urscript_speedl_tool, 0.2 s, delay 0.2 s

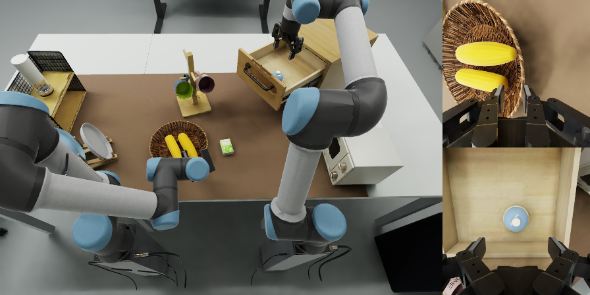R 271 654 872, 0 100 -1, 59 -1 -81, 83. L -133 928 478, -24 84 49, 36 55 -76, 26. Camera 1022, 1 85 52, 100 -1 0

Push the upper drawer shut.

speedl(in_tool([0.000, 0.000, 0.000, 0.00, 0.00, 0.00]), a=5) # right
rq_move(6) # right
speedl(in_tool([0.000, 0.000, 0.000, 0.00, 0.00, 0.00]), a=5) # left
rq_move(178) # left
